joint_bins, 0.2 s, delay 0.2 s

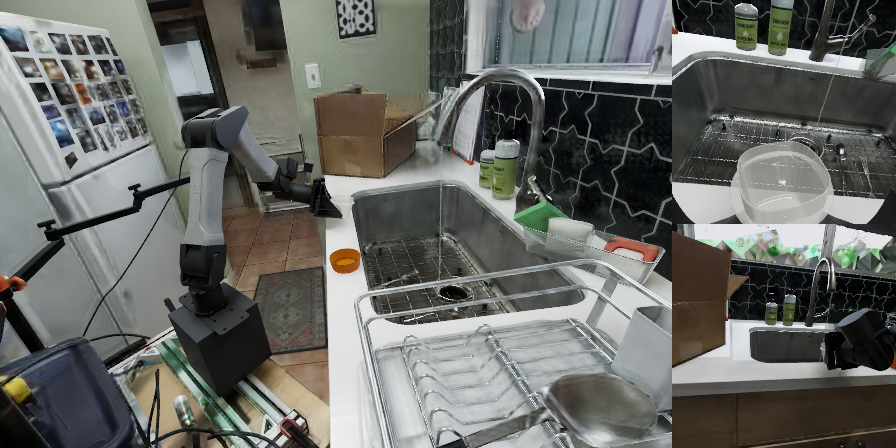R joints 22 118 61 15 63 30, 452 33 279, 65 -70 -29, -69 -71 14, 52. Camera -195 -624 687, 62 65 -43, 67 -73 -13

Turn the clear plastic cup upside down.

126 127 147 84 132 152 157
